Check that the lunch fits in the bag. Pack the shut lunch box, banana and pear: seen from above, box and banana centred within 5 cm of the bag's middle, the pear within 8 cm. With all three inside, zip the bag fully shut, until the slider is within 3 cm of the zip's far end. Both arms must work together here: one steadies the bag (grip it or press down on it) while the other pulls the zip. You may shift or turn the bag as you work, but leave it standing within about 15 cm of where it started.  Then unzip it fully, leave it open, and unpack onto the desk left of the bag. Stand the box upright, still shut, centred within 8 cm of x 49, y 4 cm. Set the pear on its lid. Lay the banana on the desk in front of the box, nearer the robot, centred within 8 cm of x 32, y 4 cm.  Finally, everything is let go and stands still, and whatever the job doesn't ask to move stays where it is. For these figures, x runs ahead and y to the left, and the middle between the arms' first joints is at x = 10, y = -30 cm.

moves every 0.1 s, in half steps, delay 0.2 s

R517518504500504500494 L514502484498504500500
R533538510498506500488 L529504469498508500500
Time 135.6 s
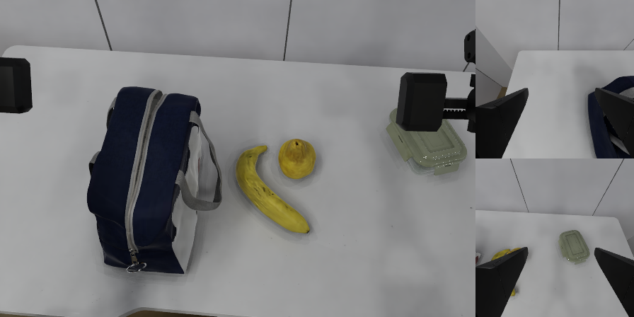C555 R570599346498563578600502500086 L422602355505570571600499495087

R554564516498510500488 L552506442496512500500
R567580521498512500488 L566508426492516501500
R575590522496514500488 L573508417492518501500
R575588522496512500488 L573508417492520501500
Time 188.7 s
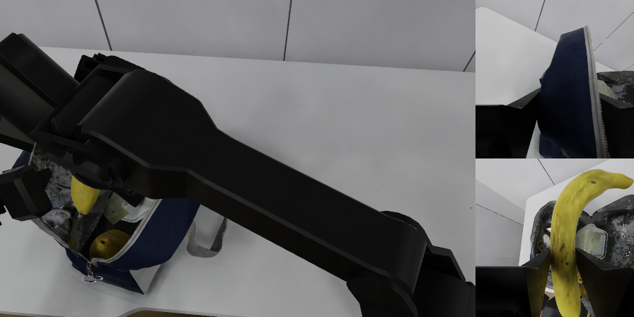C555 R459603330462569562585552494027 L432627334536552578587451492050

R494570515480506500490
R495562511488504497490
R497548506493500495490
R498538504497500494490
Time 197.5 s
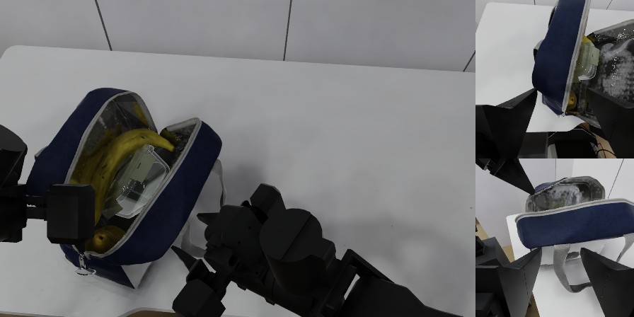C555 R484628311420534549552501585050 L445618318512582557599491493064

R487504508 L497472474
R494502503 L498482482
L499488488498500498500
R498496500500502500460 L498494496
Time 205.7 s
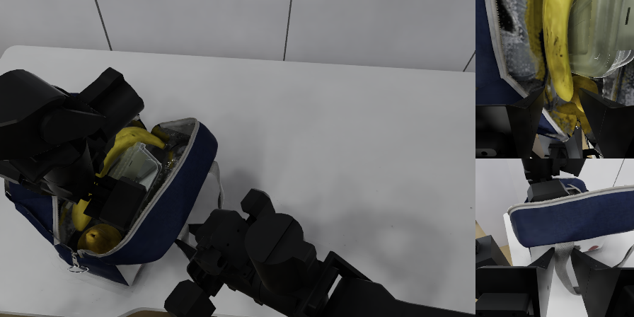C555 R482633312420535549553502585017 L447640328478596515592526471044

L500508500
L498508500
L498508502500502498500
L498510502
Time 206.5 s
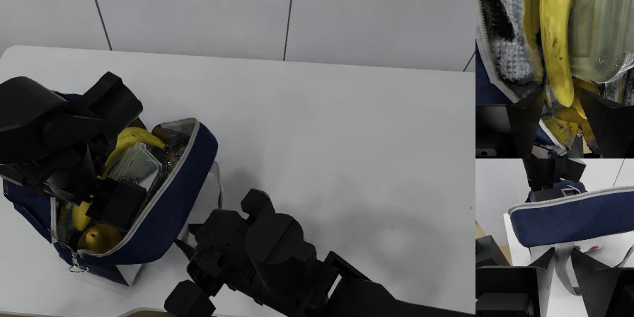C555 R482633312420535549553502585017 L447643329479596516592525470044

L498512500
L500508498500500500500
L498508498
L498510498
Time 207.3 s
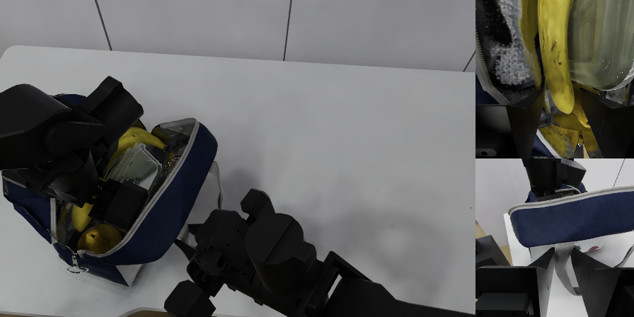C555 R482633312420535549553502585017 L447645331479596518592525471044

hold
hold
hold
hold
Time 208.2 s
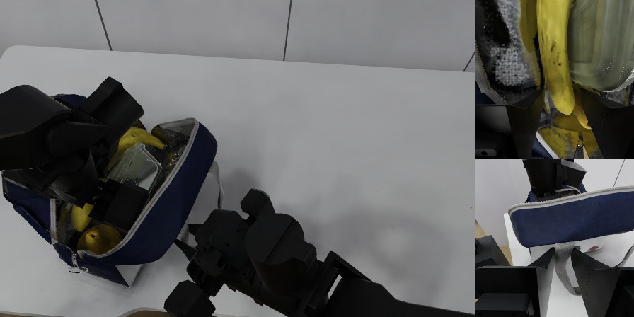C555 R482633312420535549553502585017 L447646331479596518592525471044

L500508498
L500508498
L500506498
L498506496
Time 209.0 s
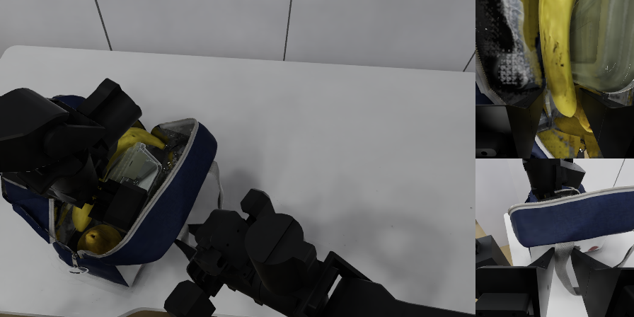C555 R482633312420535549553502585017 L446646331479596519592525471044

L500508496
L500508496
L500508496
L498508496
L498508496
L500508496
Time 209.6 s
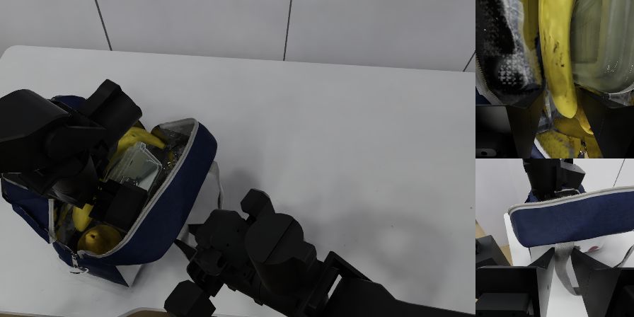C555 R482633312420535549553502585017 L446647331479596520592526471044

L500506496
L500508496
L500508496
L500508496
L500508496498500500490
L500506496498500500490
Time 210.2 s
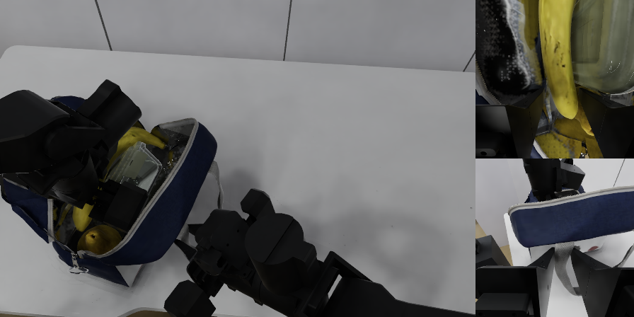C555 R482633312420535549553502585017 L446647332479596520592526471045

L499508494496500500481
L500502498498500500481
L500502498498500500481
L502502498500500500482
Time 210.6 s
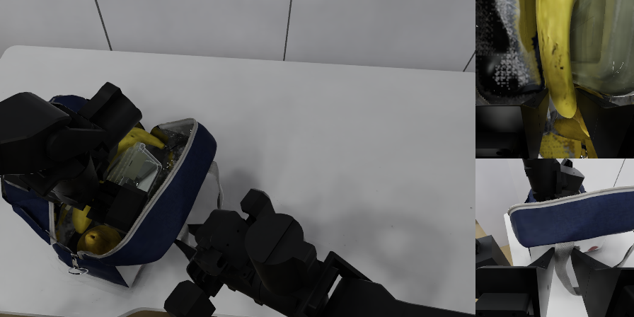C555 R482633312420535549553502585017 L446648331479596518593525472030

L502502498500502500490
L500502498498502500490
L502502498498500500490
hold
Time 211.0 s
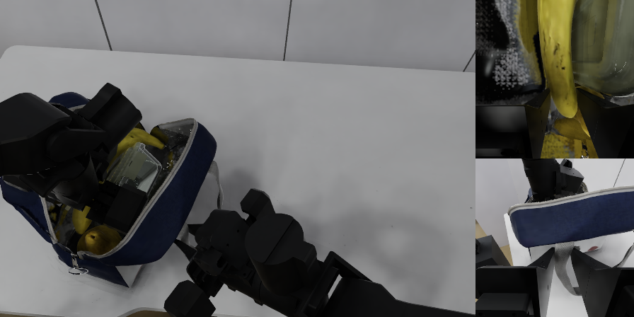C555 R482633312420534549553502585017 L446648331479596518593526472028

hold
hold
hold
L504492498498502496490
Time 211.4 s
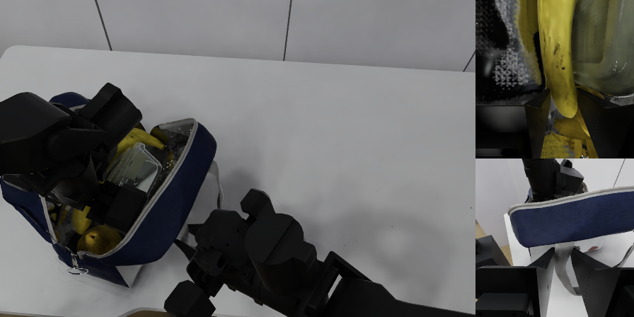C555 R482633312420534549553502585017 L446648331479596518593526472028

L506482497
L508468497499500492490
L510458497499500490490
L511452495499500488490
L510452495499500488490
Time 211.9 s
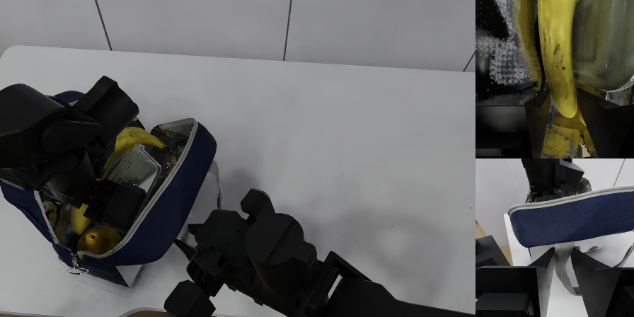C555 R482633312420534549553502585017 L446645330482597515593522471028

L511450491496502486490
L513448487496502486490
L522452483498502486490
L529460485499502488490
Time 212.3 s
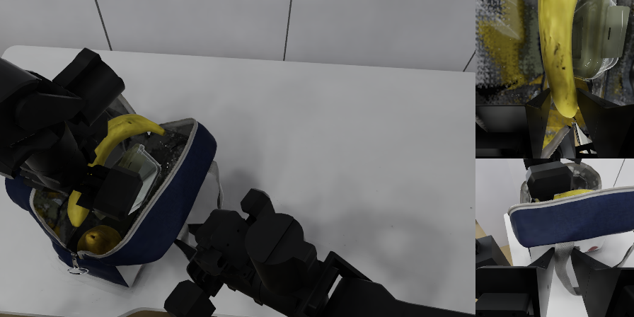C555 R482633312420534549553502585017 L449635328490599513595513471028

L530470485499502490490
L527476487501502492490
L519484492
L514488496
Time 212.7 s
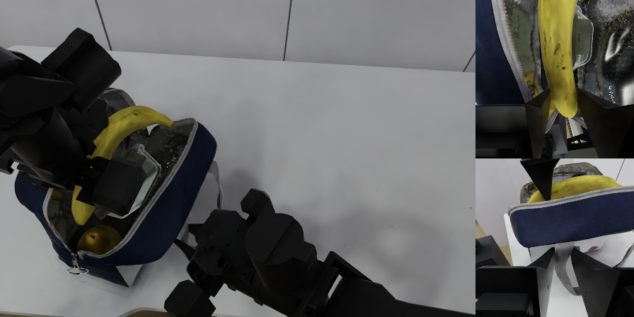C555 R482633312420534549553502585017 L454628325498599511595506469028

L506494499
hold
hold
hold
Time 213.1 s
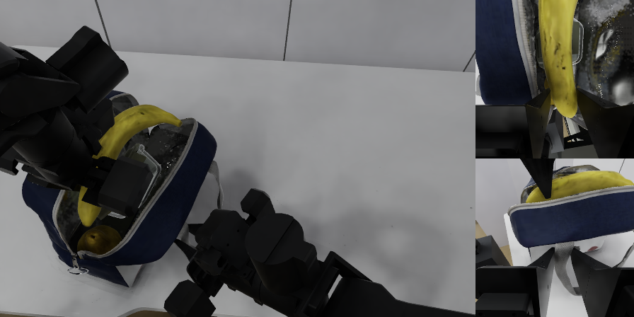C555 R482633312420534549553502585017 L456626324499599512595504469028

hold
L508500497500500498490
L515502492498500496490
L529508487495502494490
L536512484493502493490
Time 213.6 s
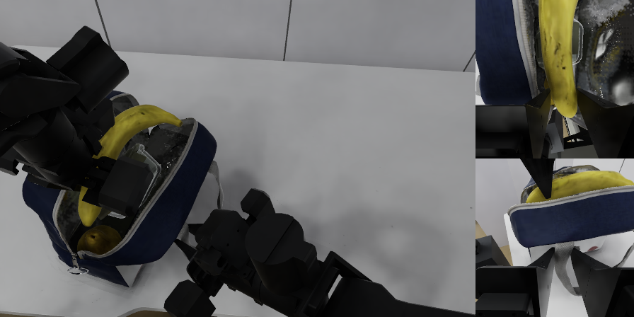C555 R482633312420534549553502585017 L456626324499599512595504469028

L531518487493502493490
L519522492493500495490
L510522495494500497490
L506518497494500499490
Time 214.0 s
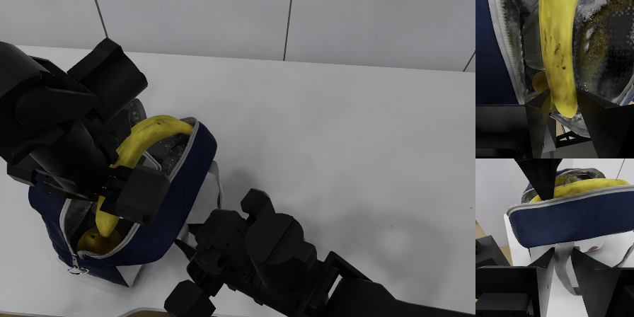C555 R482633312420534549553502585017 L462629321504600508595499468028

L504514500
L504510500
L502504500
hold
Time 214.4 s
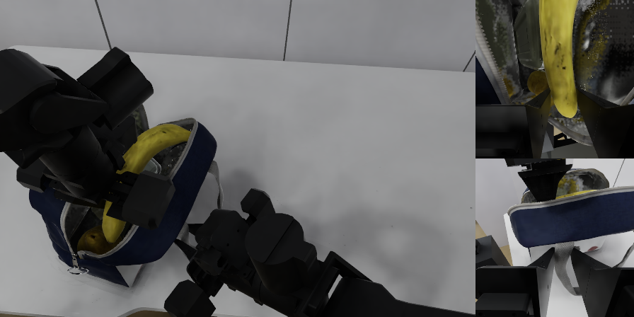C555 R482633312420534549553502585017 L464632320505600504595497468028

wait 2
L500504500
L500508500
L498512498498500498490
L500500500500500500490
L500500500
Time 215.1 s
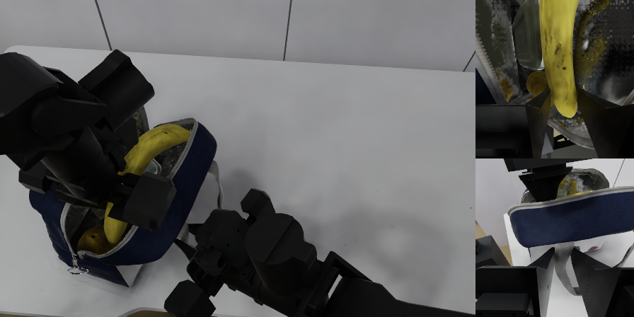C555 R482633312420534549553502585017 L464633320505600505595497468027

hold
hold
hold
hold
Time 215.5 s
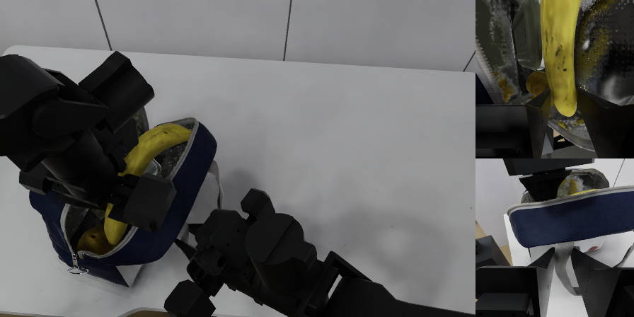C555 R482633312420534549553502585017 L464633320505600505595497468027

L500500500498500500518
L500500500500500498518
L500500500500500500513
hold
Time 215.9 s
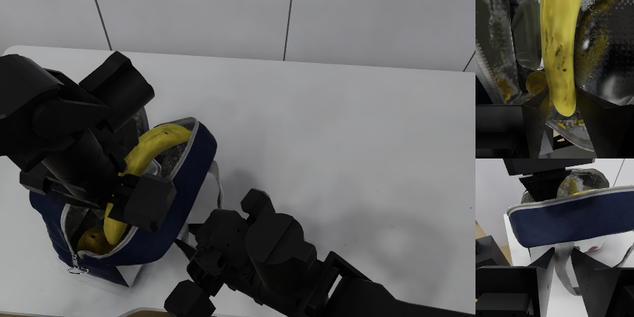C555 R482633312420534549553502585017 L464633320505600504595496468039

L500492500
L500486500
L498484500
L498488500
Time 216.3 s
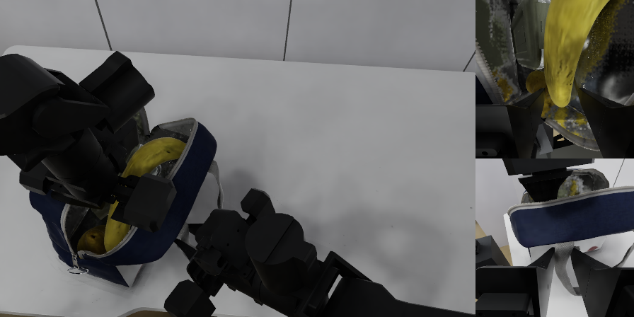C555 R482633312420534549553502585017 L464633320505600504595496468044

L498474496502500498500
L497460494
L495448492506502495500
L491444491508504495500
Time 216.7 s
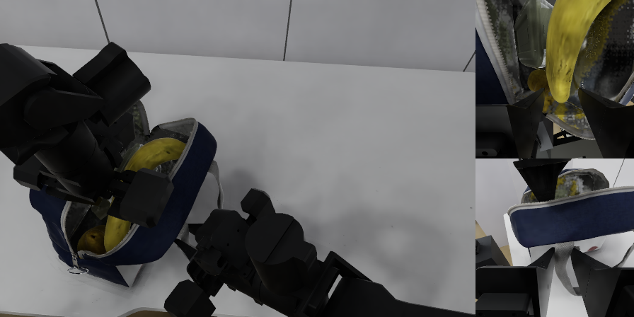C555 R482633312420534549553502585017 L463629320506600504595496469044

L487450487513510492507
L484456484519516492507
L480464482525520489500
L478466482529522489500
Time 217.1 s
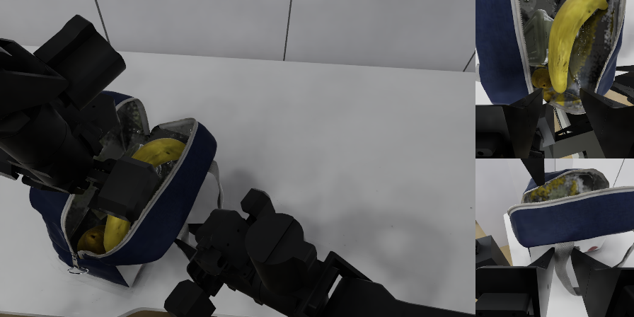C555 R482633312420534549553502585017 L462619318509599509594494466047

L478468480529524489500
L480470480529524489500
L482476484523520489500
L486478485519516492500
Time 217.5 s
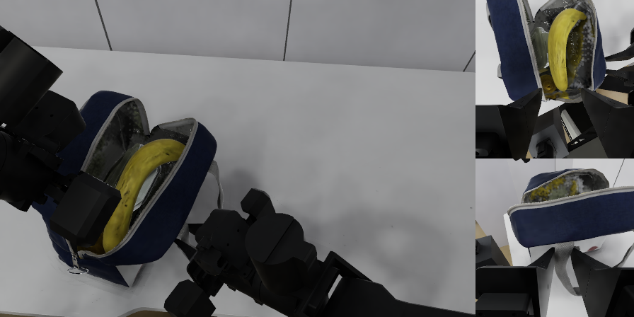C555 R482633312420534549553502585017 L457612313521594527586496449051

L491484489513510494500
L495490492510508497500
L496496498
hold
